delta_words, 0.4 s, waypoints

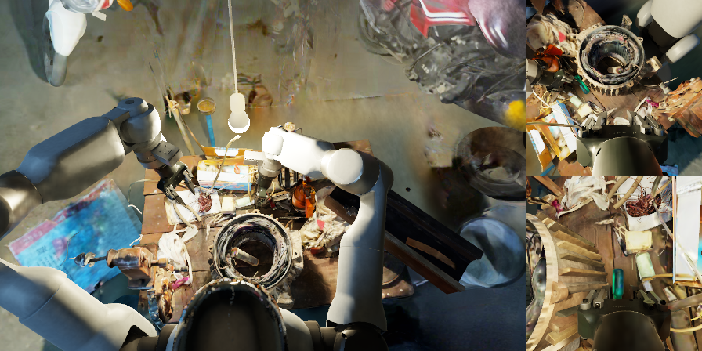R -12 1150 465, -23 91 -34, -1 35 94, 37. L -197 893 390, 25 95 -17, -55 -1 -84, 40. Camera 1217, 1 89 46, 100 -2 0

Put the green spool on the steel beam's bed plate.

R left 3 down 44 near 18 ccw 1 tipright 1 open 1 L tipaway 0 open 1
